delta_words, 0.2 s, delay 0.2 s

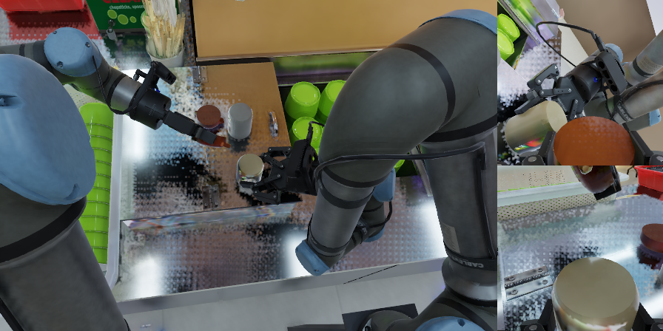R 48 727 335, -86 44 27, 30 0 95, 67. L -34 620 360, 91 20 -36, -1 -86 -50, 65. Camera 855, 6 90 43, 100 -7 0

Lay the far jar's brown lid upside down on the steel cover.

R right 16 up 11 near 5 tipaway 0 open 19 L right 6 down 77 near 2 tipaway 46 cw 12 tipright 6 close 40
